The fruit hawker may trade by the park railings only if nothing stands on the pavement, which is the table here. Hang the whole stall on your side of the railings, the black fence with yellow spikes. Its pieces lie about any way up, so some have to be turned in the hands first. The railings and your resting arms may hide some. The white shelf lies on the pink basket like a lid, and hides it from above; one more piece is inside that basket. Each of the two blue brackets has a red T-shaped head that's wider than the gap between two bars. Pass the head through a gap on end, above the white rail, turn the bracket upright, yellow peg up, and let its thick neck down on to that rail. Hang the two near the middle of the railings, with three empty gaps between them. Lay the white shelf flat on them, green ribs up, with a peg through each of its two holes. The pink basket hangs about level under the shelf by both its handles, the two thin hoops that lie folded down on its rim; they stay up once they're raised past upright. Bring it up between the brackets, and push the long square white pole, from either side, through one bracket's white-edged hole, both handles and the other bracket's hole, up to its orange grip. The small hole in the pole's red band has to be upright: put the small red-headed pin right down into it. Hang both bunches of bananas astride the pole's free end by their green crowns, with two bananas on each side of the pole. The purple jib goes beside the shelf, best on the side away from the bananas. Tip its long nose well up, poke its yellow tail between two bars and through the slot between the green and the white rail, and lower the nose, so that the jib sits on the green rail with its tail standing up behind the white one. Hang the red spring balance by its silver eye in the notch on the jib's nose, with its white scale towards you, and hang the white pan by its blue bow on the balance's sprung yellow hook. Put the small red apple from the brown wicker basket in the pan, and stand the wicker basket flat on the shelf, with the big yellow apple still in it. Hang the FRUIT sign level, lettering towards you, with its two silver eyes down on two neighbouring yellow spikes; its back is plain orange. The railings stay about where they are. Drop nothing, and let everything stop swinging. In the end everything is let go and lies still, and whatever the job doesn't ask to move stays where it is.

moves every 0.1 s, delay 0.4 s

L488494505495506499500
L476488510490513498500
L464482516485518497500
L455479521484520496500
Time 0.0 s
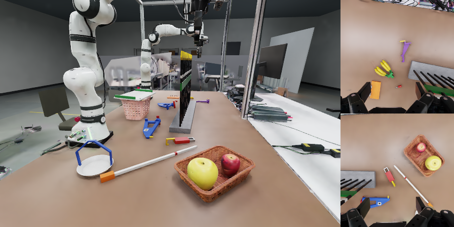C519 R529487439497600500486500401087e417447457 L576498705503600497503497400087e454446721

L449477519483521496500
L445478514483522496500
L445480509483522497500
L446481506483522497500
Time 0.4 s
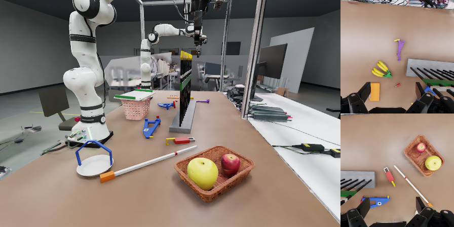C519 R529487439497600500486500401087e417447457 L571494708504599485488486402087e449445722

L447481502483522497500
L448480499482522497500
L461486497487516498500
L461486493488515498500
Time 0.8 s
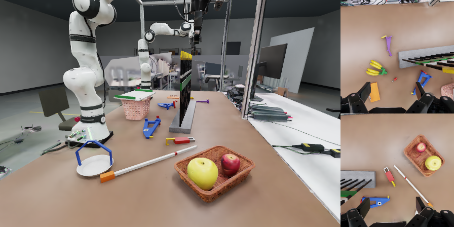C519 R529487439497600500486500401087e417447457 L558487713501595468466470411087e439443723

L459485488487517499500
L464488488488514499500
L462488485488513499500
L459489480488513499500
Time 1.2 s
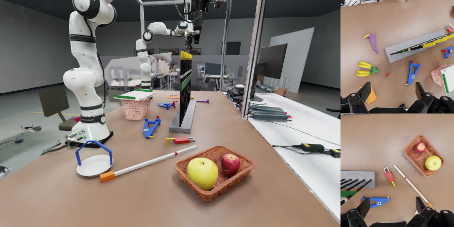C519 R529487439497600500486500401087e417447457 L546482713496590456450460423087e434442723

L458489478489513500500
L459493471490512499462
L460496466491510499462
L461500463492509499465
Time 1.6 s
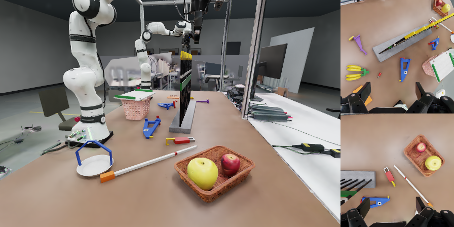C519 R529487439497600500486500401087e417447457 L536478709489584447440452436087e431442723

L464506460494507498475
L466510458495505498485
L469514456496503497495
L474519456498500495500
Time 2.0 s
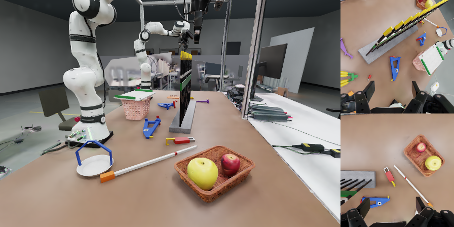C519 R529487439497600500486500401087e417447457 L528476702483580443434448446070e426441722

L478524456499498494500
L480527456499497494500
L484521468499496495500
L486523470500495495500
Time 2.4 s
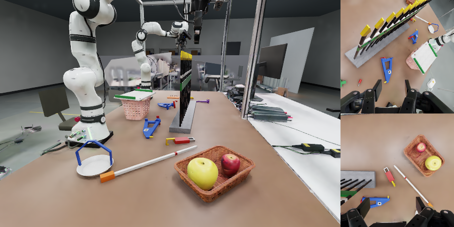C519 R529487439497600500486500401087e417447457 L519478689479578441430446453049e418442719

L488525470501494495500
L488529465501494494500
L490524471501494495500
L490526471501494495500
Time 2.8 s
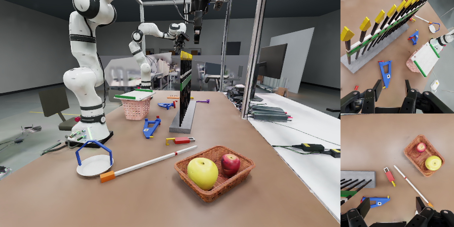C519 R529487439497600500486500401087e417447457 L515485679482579441427449453049e409444716

L491529472501493494500
L491533469501492493500
L491527475501493495500
L490529476502493494500
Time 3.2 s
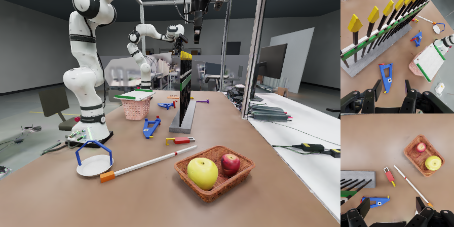C519 R529487439497600500486500401087e417447457 L512492670487581443426453451049e402446713

L492531476502493494500
L492536473502492493500
L493529479501493494500
L492532481502493493500
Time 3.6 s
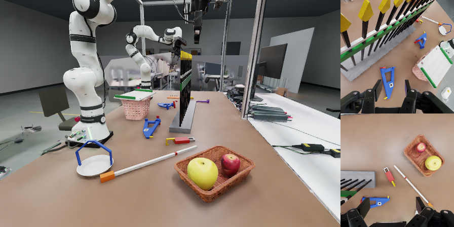C519 R529487439497600500486500401087e417447457 L511501662493582444426458448049e396448711

L493533482502492493500
L493538479502492492500
L493531484502493493500
L493533486502493493500
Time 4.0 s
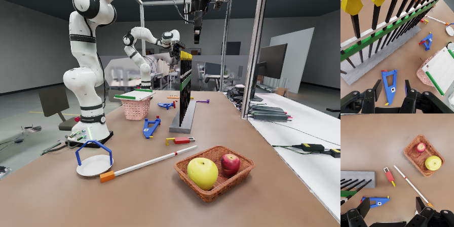C519 R529487439497600500486500401087e417447457 L509510654499584446425463445049e390451710

L493534487502492492500
L493540484502492492500
L494532489502493493500
L493533491502493493500
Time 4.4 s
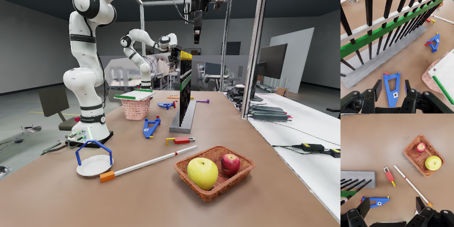C519 R529487439497600500486500401087e417447457 L508519649505585448425468441049e386453709

L494535492502493492500
L493540490502493491500
L493532493502494493500
L493534495502494493500
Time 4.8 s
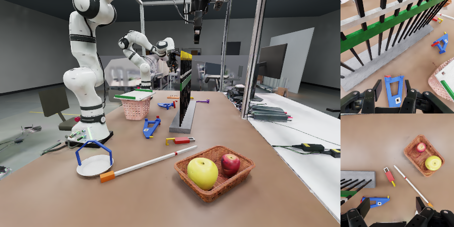C519 R529487439497600500486500401087e417447457 L506530644512586450426474438049e382456708

L494535496502494492500
L493542495502494492500
L493534497502496493500
L492536499502496493500e502499497
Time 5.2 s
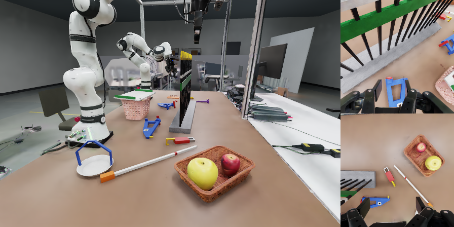C519 R529487439497600500486500401087e417447457 L504542640521586453428481434049e380457708

L493538500502496493500
L491544500503496492500
L492535501503497494500
L491536503503498494500
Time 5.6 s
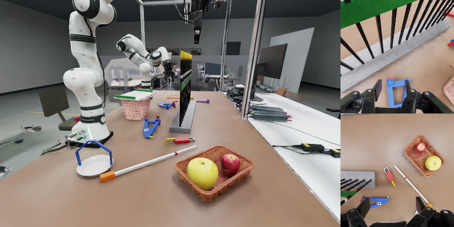C519 R529487439497600500486500401087e417447457 L502552638528585456430487430049e379458708

L491538505502497494500
L493532505502498495500
L492535509503497495500
L492535509503497494500
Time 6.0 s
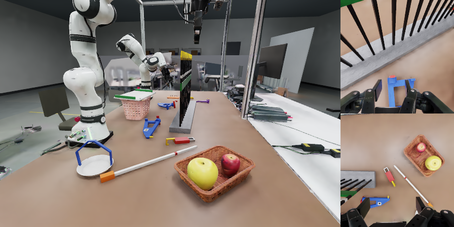C519 R529487439497600500486500401087e417447457 L499563638535584459432493427049e381457705

L494528506502497494500e495513473
L493528508502497493500e481524473
L493527510502497492500
L493526511502497491500
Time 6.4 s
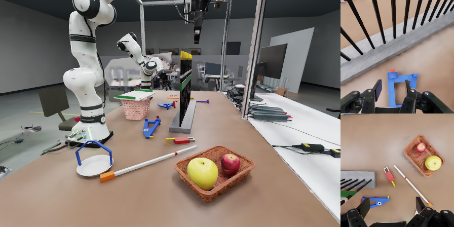C519 R529487439497600500486500401087e417447457 L494576641540583462433498425049e384457700

L495522513502498491500
L497517513502498491500
L499513513502499493500
L500511512501499494500
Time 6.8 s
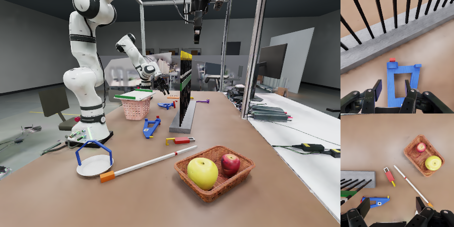C519 R529487439497600500486500401087e417447457 L489586644544583465436502423049e380462694

L500509510500499495500
L500508508500499496500
L500507506500500497500e485518498
L500507505500500497500
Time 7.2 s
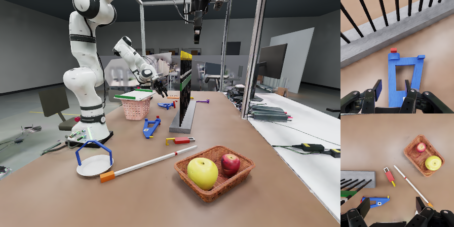C519 R529487439497600500486500401087e417447457 L486591648549581468437507422049e373469692

L499507505
L499507505499500497500
L501505504
L502502502
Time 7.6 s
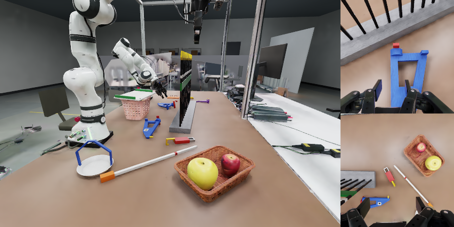C519 R529487439497600500486500401087e417447457 L485594650551580469438509422049e369473692

L503500500
L502500499
hold
hold
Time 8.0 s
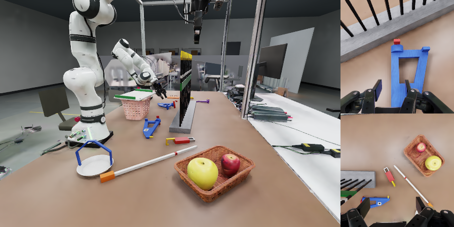C519 R529487439497600500486500401087e417447457 L484596652552580470439510421049e368475692

hold
hold
hold
hold
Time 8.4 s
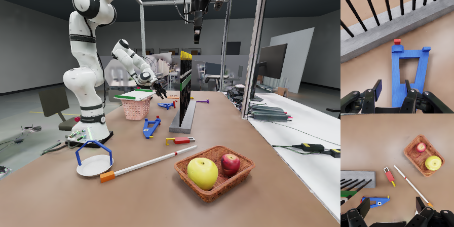C519 R529487439497600500486500401087e417447457 L484596652553579469439510421049e367476692

hold
hold
hold
hold
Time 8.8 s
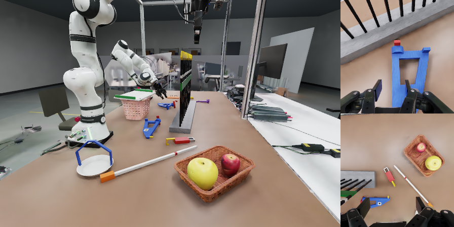C519 R529487439497600500486500401087e417447457 L485595651554578469438511422049e365478692

L507511495500498501500
L514522489
L521529485500496500500
L528530482500496499500e498550452
L530527482500497498500e497553458
L528525483500497497500
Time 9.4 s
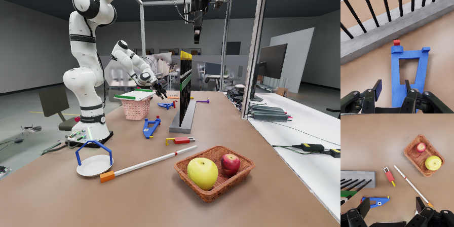C519 R529487439497600500486500401087e417447457 L484597651553579468438510422049e365479691

L524521486500498497500
L519518487
L514511489e496532488
L510506491e496523493
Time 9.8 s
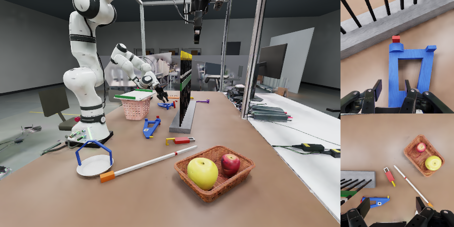C519 R529487439497600500486500401087e417447457 L490606648552580470440509421049e365489679

L507503492
L504502493
L502501493500499500460
L501501493500499500460
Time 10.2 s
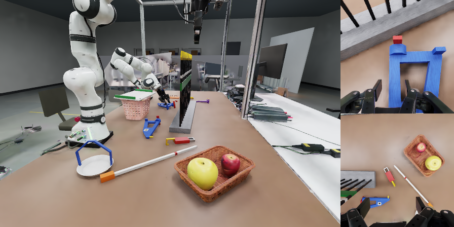C519 R529487439497600500486500401087e417447457 L494610646554579470440511421049e364498675

L501501495500499500460
L502501498501499500463
L502501500501499500473
L502501501501499500477
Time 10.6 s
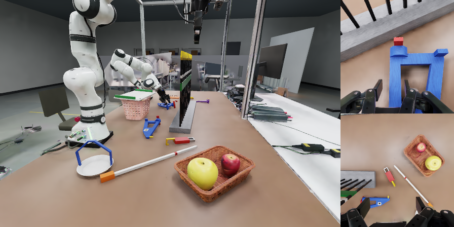C519 R529487439497600500486500401087e417447457 L495610646554578470440510420042e364501674

L502501501501500500477
L501501501501500500477
L501501501
L501501501
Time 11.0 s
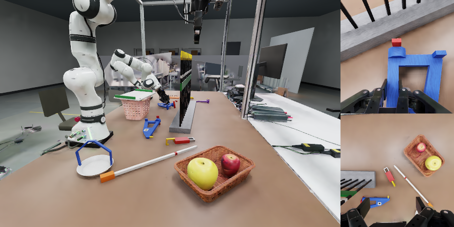C519 R529487439497600500486500401087e417447457 L495611645554578469441510420023e363501674

L501501501
L501501501
L501494501
L500488501
L498475502
L496462503e500465521
L492451505e502449531
L486446509
L484462512499499503490
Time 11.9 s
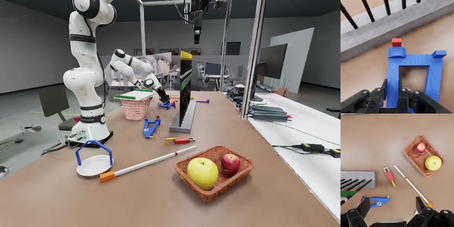C519 R529487439497600500486500401087e417447457 L496609644554579471440511420023e363500675

L484480514499499504490
L487495515500499505490
L492500514500499504490
L495499512
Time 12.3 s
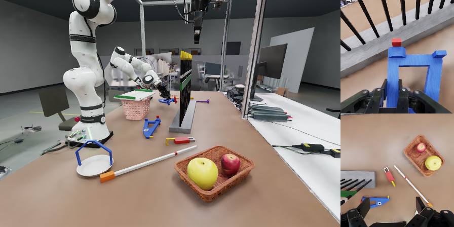C519 R529487439497600500486500401087e417447457 L496594642557576470441513421023e363494680

L496498511
L496498509
L495499506
L496500503
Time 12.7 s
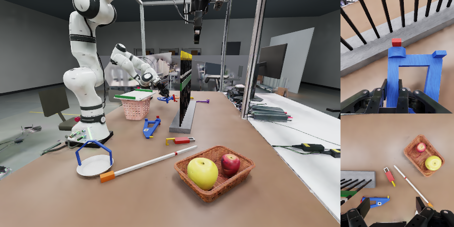C519 R529487439497600500486500401087e417447457 L494594644555578470441511420023e364487684

L498500500
hold
L502499498
L502499499
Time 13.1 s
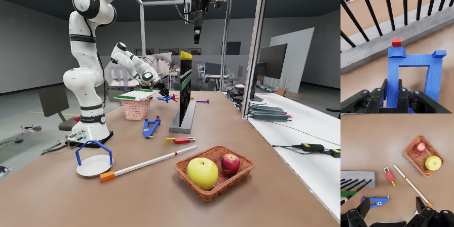C519 R529487439497600500486500401087e417447457 L493593646554579470441510420023e365484685

L502499499
L502499499
L502499499
L502499499
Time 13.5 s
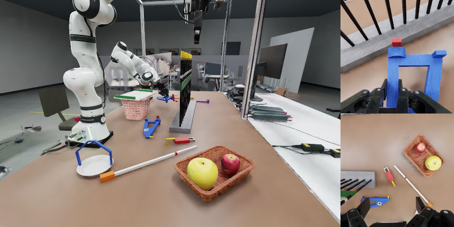C519 R529487439497600500486500401087e417447457 L493593646554579470441510420023e365483685

L502499499
L502499499
L507481490497501503490
L513463481495502507490
L515452475493502511490
L511453474492502516490
L506461476492501518490
L502467478493500518490
L500470479494499516490
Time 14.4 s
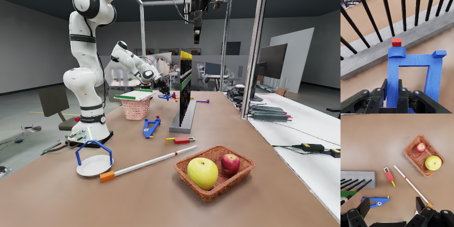C519 R529487439497600500486500401087e417447457 L498583642554578468439509421023e369477688

L500469479495499515490
L501462478497497513490e508487520
L503455478498496512490
L504448478500493511490
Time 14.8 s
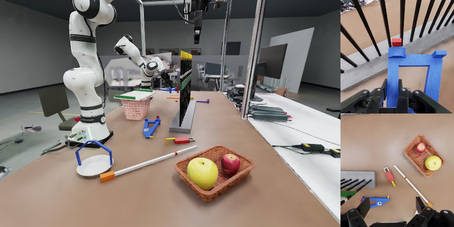C519 R529487439497600500486500401087e417447457 L503569637545581463438499422023e378463693

L504442479501490509490
L503438482504486506490
L502436484506483503490
L502436485507479500490
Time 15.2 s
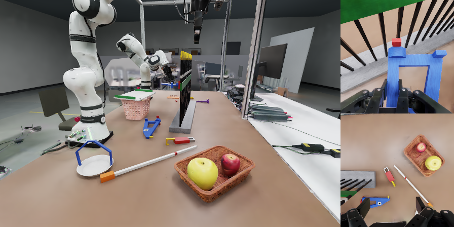C519 R529487439497600500486500401087e417447457 L506555631536585462440490421023e382458699

L502436486508476497490
L506438484508475495490
L509440482508474494490e493532457
L509462488506480496490e499522465
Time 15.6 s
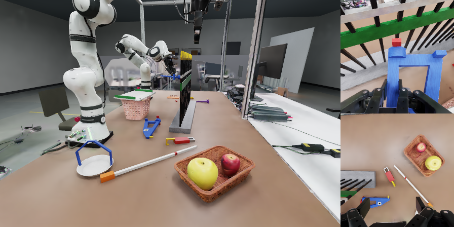C519 R529487439497600500486500401087e417447457 L508537624536587467448489415023e377462698

L507482494504486499490
L505499501503492501490
L503506504502494502490
L502507504502495502490
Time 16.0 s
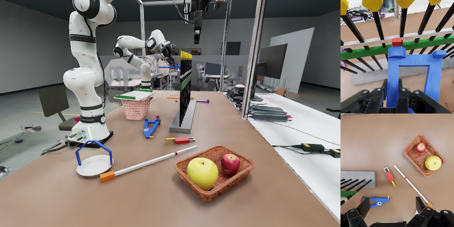C519 R529487439497600500486500401087e417447457 L509515617549586482469498405023e372471690

L501506503502496502490
L501504502502497502490
L501502501
hold
